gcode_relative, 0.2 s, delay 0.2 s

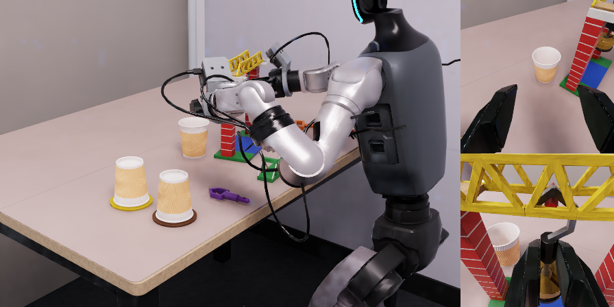R 350 -22 151, 91 36 -19, 36 -93 -1, 13. L 286 196 170, 75 -56 -34, -60 -80 0, 58. Camera -489 1169 564, 55 -75 -37, -80 -60 1

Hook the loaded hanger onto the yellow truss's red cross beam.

T1 G91 G1 X0.0 Y0.0 Z0.0 A0.0 B0.0 C0.0 S0.0
T2 G91 G1 X0.0 Y0.0 Z0.0 A0.0 B0.0 C0.0 S58.8
